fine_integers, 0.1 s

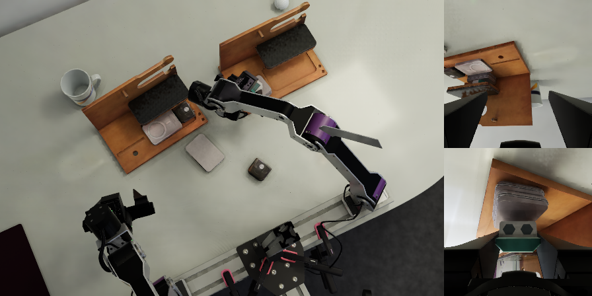R 412 -161 67, 31 -63 -71, 90 43 1, 44. L 266 287 173, 70 -13 -71, 19 98 0, 74. Camera -22 148 1407, 23 -11 -97, -44 -90 0
41175,-16090,6683,13025,20455,-5248,4398,26644,28735,17289,2197,23463,-917,7408

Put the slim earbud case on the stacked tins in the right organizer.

41002,-16225,5947,12978,20453,-5357,5501,26665,28723,17312,2187,23452,-925,7516
